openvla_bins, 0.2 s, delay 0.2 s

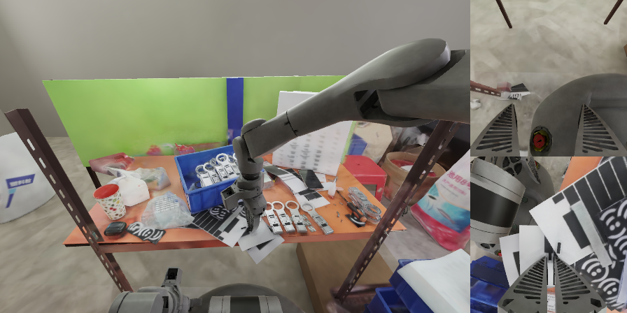R 62 257 692, 7 85 53, -40 -46 79, 11. L -193 538 701, 1 58 81, 100 0 -1, 119. Base. Camera 588, -1 -86 -50

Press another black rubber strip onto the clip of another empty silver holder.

128 128 128 128 128 128 28 128 128 128 128 128 128 252 128 128 128
